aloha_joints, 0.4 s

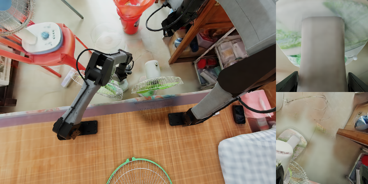R joints 12 113 113 -72 5 -20, 435 -221 534, 31 -2 -95, 49 -85 18, 92. L joints -32 175 129 -67 -9 29, 356 101 133, -24 32 -92, -89 -46 7, 59. Camera 61 0 901, 20 -7 -98, -9 -99 5
[-0.566, 3.048, 2.258, -1.167, -0.149, 0.509, 0.60, 0.213, 1.978, 1.968, -1.258, 0.091, -0.348, 0.93]

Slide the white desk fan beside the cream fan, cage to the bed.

[-0.528, 2.978, 2.097, -1.067, -0.206, 0.617, 0.18, 0.213, 1.978, 1.968, -1.258, 0.091, -0.348, 0.94]
